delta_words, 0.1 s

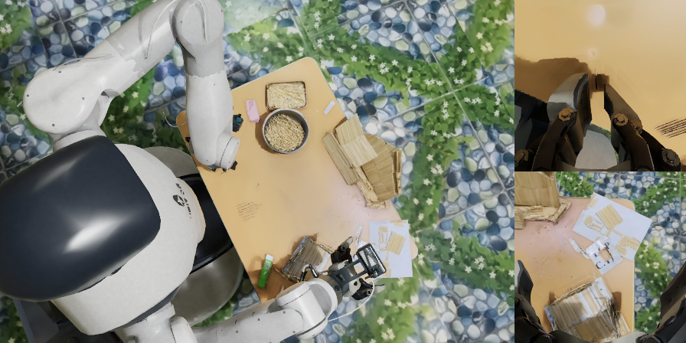R 257 1263 -29, 70 60 40, 50 0 -87, 126. L -100 1416 231, 0 100 1, 93 0 -37, 11. Camera 1431, 0 99 15, 100 0 0

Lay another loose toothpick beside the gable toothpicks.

L left 1 down 4 away 1 tipleft 1 close 3
